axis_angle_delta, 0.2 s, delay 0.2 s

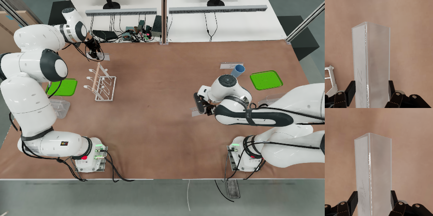R 240 -260 131, 0 -2 -100, 97 23 0, 60. L 719 549 119, 0 -2 -100, 99 -14 0, 60. Camera -53 22 936, 35 1 -94, -1 -100 -1

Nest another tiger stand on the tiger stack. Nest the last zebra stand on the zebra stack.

right position: 4.8 -5.2 2.7; rotation: 0.94 0.13 -0.32 1.4; gripper: 2.1
left position: -3.1 5.9 3.5; rotation: 1.00 0.06 -0.03 0.9; gripper: 2.0
